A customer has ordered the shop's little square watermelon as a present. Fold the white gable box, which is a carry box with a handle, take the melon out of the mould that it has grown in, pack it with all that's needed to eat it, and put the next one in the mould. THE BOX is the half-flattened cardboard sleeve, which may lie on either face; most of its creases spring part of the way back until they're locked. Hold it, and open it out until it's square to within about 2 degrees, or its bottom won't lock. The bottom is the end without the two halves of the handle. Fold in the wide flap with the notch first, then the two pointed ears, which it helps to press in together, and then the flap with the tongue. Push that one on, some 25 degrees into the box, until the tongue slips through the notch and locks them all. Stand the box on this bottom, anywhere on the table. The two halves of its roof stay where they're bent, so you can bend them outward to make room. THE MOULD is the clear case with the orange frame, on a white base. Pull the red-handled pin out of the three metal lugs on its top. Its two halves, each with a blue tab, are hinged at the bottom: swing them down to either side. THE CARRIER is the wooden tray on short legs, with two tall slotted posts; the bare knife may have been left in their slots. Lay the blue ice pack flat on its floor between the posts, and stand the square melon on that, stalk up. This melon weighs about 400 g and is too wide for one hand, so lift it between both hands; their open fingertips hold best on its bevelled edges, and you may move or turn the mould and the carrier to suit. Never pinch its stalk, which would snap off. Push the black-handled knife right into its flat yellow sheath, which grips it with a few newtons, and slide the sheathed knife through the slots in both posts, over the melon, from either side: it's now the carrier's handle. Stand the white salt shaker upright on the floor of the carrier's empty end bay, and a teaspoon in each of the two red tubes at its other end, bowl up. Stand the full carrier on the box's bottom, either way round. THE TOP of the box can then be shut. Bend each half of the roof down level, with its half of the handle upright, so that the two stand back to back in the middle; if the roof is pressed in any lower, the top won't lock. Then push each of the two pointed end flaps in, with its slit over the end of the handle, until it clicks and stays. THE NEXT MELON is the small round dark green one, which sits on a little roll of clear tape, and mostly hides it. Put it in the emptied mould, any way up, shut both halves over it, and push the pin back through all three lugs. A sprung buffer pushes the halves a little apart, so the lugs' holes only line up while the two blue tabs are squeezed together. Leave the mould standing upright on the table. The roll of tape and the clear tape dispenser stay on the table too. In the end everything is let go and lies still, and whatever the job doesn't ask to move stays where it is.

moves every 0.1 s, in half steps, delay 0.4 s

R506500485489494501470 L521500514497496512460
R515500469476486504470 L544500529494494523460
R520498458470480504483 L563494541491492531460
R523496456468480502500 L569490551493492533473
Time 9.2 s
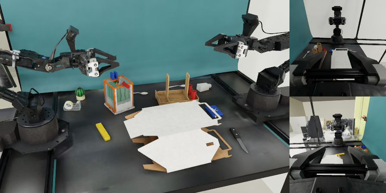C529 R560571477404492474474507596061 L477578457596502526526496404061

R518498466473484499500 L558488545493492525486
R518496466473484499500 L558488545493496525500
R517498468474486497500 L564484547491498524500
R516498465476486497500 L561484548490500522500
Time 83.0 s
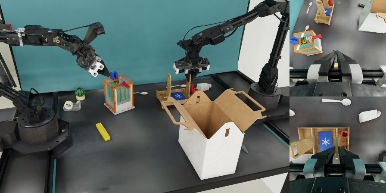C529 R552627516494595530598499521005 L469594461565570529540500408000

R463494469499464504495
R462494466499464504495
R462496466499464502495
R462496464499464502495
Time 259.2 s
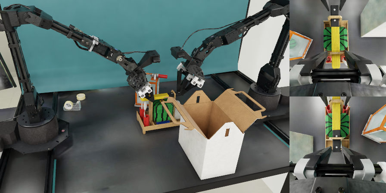C529 R532620474453587485476504597039 L509622468556582515526501403055

R469450491501500504500 L418502458502504492500
R462488487504500495500 L422510451503506488500
R457528484504498487500 L428514446503508482500
R463548483505498483500 L439522452502508484500
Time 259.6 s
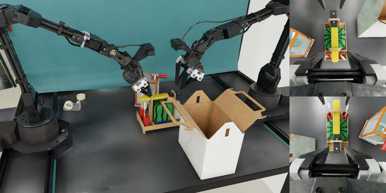C529 R530610474451586485476504597040 L503614465560578516525501403056

R472556488505498483500 L456524448502512480460
R480564488505498481500 L471524440503516474460
R492550492504498485500 L489522435502518469460
R500532494501500488500 L501524430502520471477
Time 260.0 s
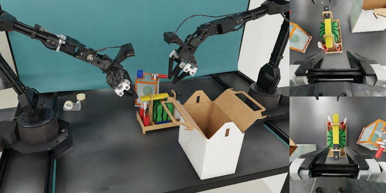C529 R522608472453587486476503597040 L492611456571569515519502402056

R505522495502500492500 L508524427500522471493
R507520498502500494500 L510528426499522473500
R507518496502498494500 L515528425497522474500
R507518496500498494500 L517528424496522476500
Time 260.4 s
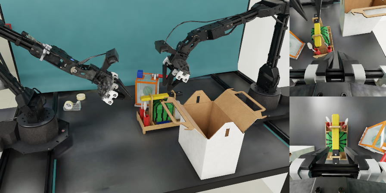C529 R518614471458590488476502597040 L491610444586551507508501400000

R507516498 L508528448497514487500
R504510499 L519528455496512491500
R504508501 L533530455494510490500
R504504501 L548526449495512488500
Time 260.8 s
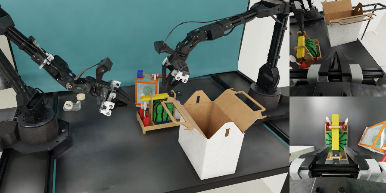C529 R518615471458590488477502597040 L495610432594534495495501400000

R504504501 L555518451495512488500
R504504499 L553518465496508493500
L547518474497504495500
L536518481497502497500
